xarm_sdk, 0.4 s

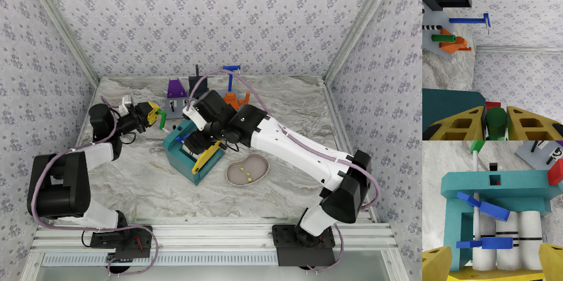R 267 39 239, 38 47 -80, 77 -63 -1, 70. L 389 193 213, 59 -80 -8, 7 -5 100, 15. Camera -112 -3 855, 50 1 -86, 0 -100 -1
right.set_servo_cartesian([267.3, 38.9, 239.0, -179.5, -36.9, 50.4])
right.set_gripper_position(639)
left.set_servo_cartesian([389.3, 193.2, 212.6, 94.8, 1.3, 36.7])
left.set_gripper_position(139)

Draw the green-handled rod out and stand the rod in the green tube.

right.set_servo_cartesian([267.3, 38.6, 238.9, -179.5, -36.9, 50.4])
right.set_gripper_position(637)
left.set_servo_cartesian([389.6, 198.7, 212.5, 90.6, 0.6, 37.4])
left.set_gripper_position(117)
